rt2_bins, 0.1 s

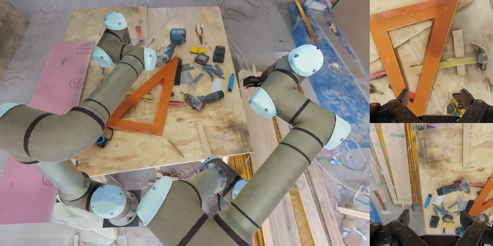R 375 -328 403, 47 0 -88, 2 100 1, 87. L 615 222 256, 17 5 -98, 39 91 12, 88. Camera -139 -20 1036, 49 -2 -87, -4 -100 0

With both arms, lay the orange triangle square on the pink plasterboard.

0 128 128 128 128 128 128 1 141 121 101 130 135 120 0
